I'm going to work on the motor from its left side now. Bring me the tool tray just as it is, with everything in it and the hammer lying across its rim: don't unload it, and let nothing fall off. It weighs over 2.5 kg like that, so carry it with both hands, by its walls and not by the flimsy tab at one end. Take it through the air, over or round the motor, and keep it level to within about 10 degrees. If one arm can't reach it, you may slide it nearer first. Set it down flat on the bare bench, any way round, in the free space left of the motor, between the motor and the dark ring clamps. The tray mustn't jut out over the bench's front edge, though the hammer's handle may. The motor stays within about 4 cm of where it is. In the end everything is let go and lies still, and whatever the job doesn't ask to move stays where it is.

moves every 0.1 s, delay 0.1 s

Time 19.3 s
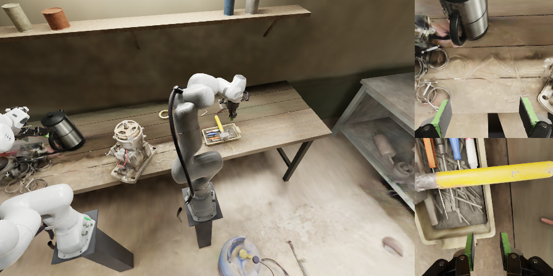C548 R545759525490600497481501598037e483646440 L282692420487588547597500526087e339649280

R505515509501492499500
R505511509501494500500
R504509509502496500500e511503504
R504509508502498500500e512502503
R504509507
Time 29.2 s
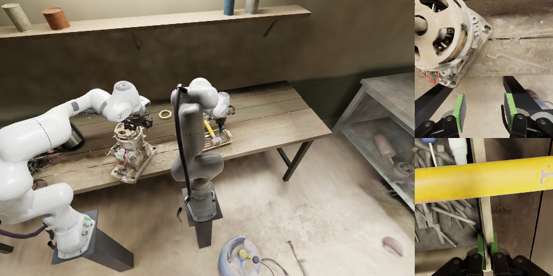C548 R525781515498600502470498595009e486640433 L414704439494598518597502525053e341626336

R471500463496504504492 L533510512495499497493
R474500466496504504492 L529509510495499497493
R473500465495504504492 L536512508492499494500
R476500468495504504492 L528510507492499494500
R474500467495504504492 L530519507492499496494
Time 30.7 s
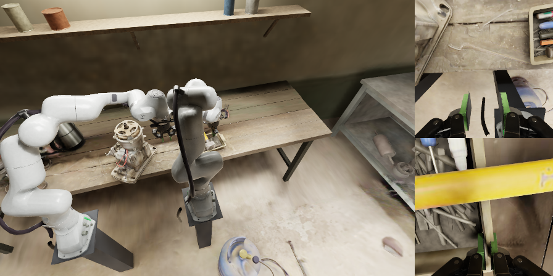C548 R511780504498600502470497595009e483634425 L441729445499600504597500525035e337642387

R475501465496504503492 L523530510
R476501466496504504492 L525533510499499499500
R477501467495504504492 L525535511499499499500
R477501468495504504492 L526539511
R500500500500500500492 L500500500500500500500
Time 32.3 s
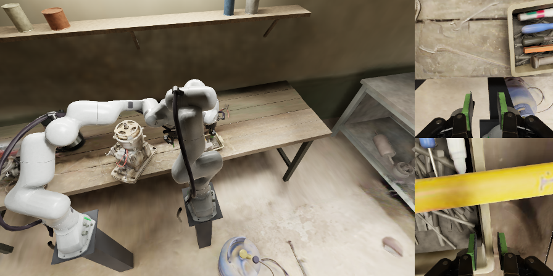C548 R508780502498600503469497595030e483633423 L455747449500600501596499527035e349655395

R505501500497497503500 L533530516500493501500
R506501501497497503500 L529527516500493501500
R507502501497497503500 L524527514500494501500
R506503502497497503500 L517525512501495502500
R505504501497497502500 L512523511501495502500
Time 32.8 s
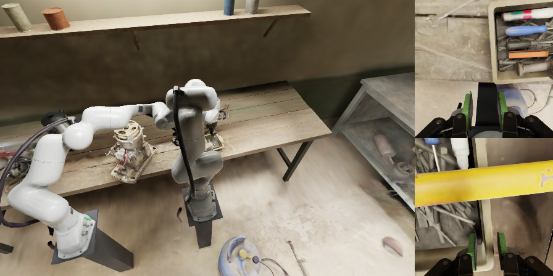C548 R509780502496600501467497594030e483633423 L464756452501600500595499532035e358665398

R505504502497497502500 L509520509501496502500
R504505501497498502500 L507516508501497502500
R504506501497498502500 L505514507502497502500
R504506501497498502500 L504513507502497502500
R504507502497498501500 L503513506502498502500
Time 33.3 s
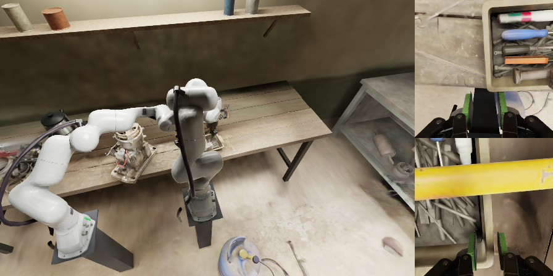C548 R509779502495600500465498594030e484633423 L466761453501600499594500535035e361670399

R504507502497498501500 L503514506502498502500
R504507502 L504513505502498501500
R504506502 L504511505502498501500
R502504501 L504508505
L504506506503499501500
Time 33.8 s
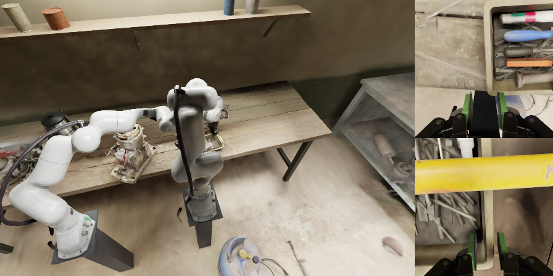C548 R510781503494600497463500593030e484634425 L466764453500600498594500535035e362671399

L504505506503499501500
R499498499 L504505506503499501500
R499497499 L504505504
R500497499 L503504503
R500497499 L502503502
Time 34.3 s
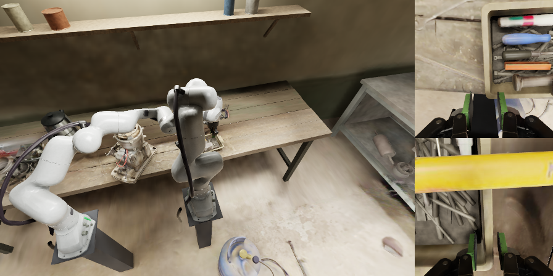C548 R510782503494600497463501593030e484635426 L467765454499600501593500536035e363672399

R499497499
R499497499
R499497499
R500497499 L499498499
R499497499 L499499499
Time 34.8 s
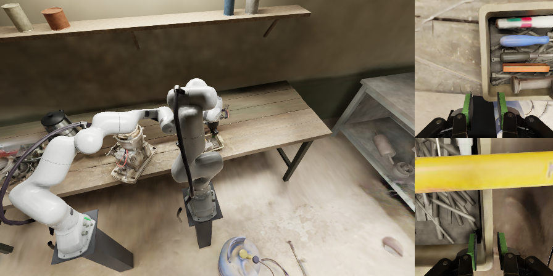C548 R510782503494600497463501593030e484635426 L467765455499600501593500536035e364673399

R499497499 L499499499
R500498499 L499499499
R500498498 L499499499
R500499498 L499499499
R501500498 L499499499
R501501498 L499499499
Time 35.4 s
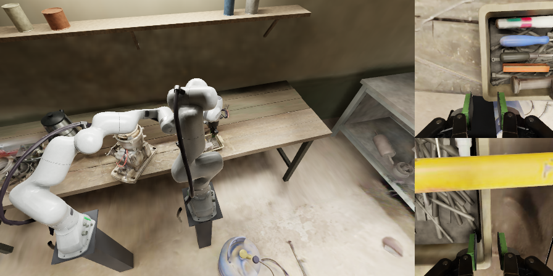C548 R510781503494600497463500593030e484635426 L467765455499600501593500536035e364673399

R500501498 L499499499
R500501498 L499499499
R500501498 L499499499
R500501498 L499499499
L499499499
L499499499
L499499499
L499499499
L499499499
L500509497499500500500
R500500502 L501519496498500500500
L501527496
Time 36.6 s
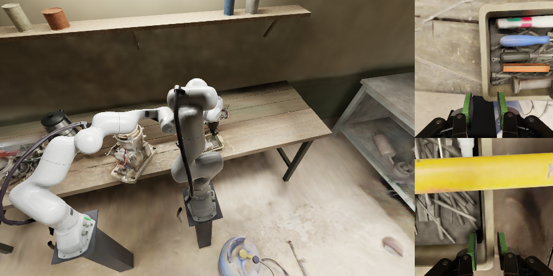C548 R510781502493600497464500593030e484635425 L467766454499600501593501536035e364674399

L502533497
L504532499
L505529500
L504524501
L504520502
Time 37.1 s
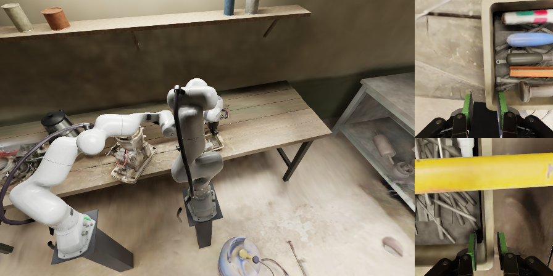C548 R510781502493600497464500593030e484635425 L466774453498600499593502536035e365676400

L504518502
L504517502
L504517502
L504516502
L504514503
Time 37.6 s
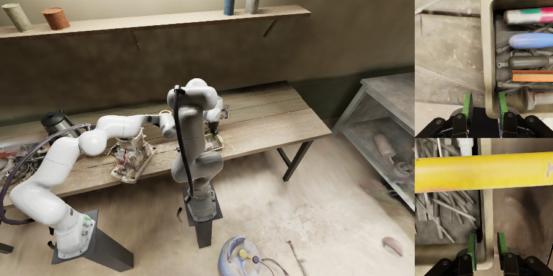C548 R510781503494600497463500593030e484635425 L467778453498600499593502536035e365678400

L504513503
L504511503
L504510503
L504509503
L504508503
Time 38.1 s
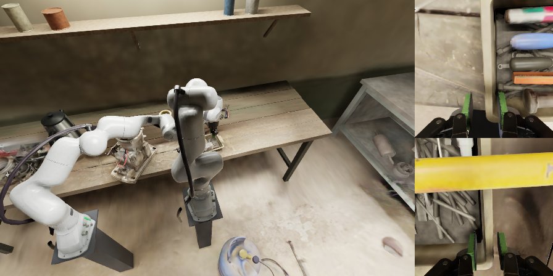C548 R510781503494600497463500593030e484635425 L467779453498600499593502536035e366679400

L503508503
L503505502
L502502502
L502499502
L502498502
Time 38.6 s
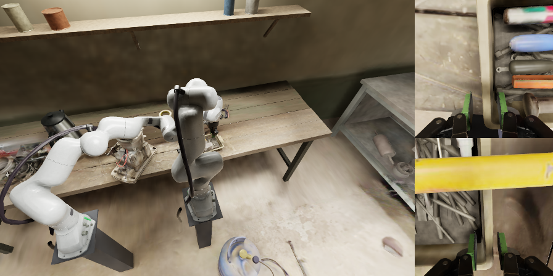C548 R510781503494600497463500593030e484635425 L467782453499600499593501536035e366680400

L501498502
hold
hold
hold
hold
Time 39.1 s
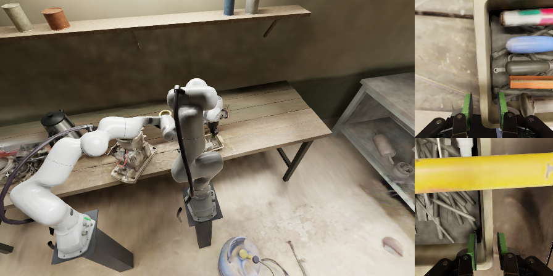C548 R510781503494600497463500593030e484635425 L468781454500600500593500536035e366680400

hold
hold
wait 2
R500500500500500500470 L499499499500500500464
R500500500500500500470 L500499499500500500464
R500500500500500500471 L500499499500500500466
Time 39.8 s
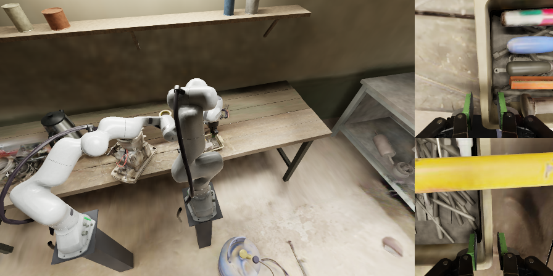C548 R510781503494600497463500593013e484635425 L468781454500600500593501536016e366680400

R500500500500500500488 L500499499500500500483
R500498500500500500492 L498499498499500500490
R500498500500500500492 L498499498499500500490
R500498500500500500492 L498499498499500500490
R500498500 L498499498
R500494500 L498495498
R500491500 L498492498
R500482500 L498484498
R500474500 L498475498
R500464500 L498465498
R501454500 L498455499
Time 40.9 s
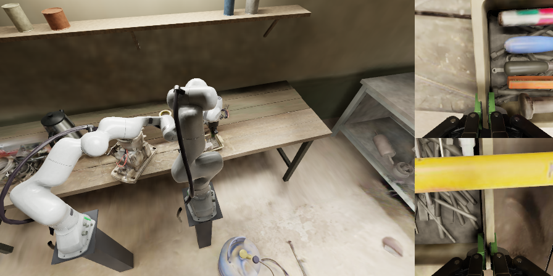C548 R510780502494600496462502593009e484634424 L468781454499600499593501536010e366680400

R501448501 L499449500
R502446502 L500445500
R502454501502502502492 L500453500
R503463500502502502492 L500462499
R503471499 L501470498
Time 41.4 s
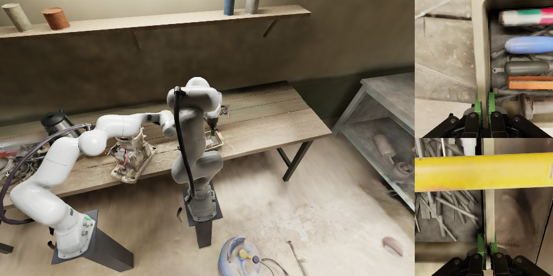C548 R509772503494600496462501593009e485631419 L467773455498600500593502537010e366677399

R504476498 L501475497
R503477498 L501476496
R503477499 L501477498
R502478501 L500480499
R501482502 L499485500
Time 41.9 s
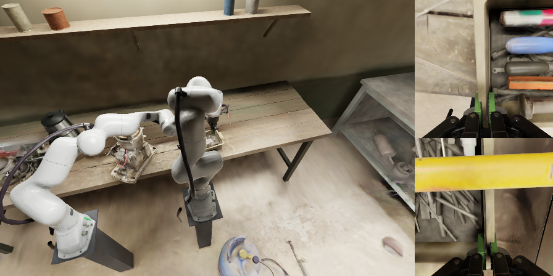C548 R510768502494600496463502593009e487630416 L468768454500600499593501537010e365675399

R499489502 L499492499
R499496502 L499499498
R499501502 L500503498
R500503503 L501505499
R501503504 L501505500
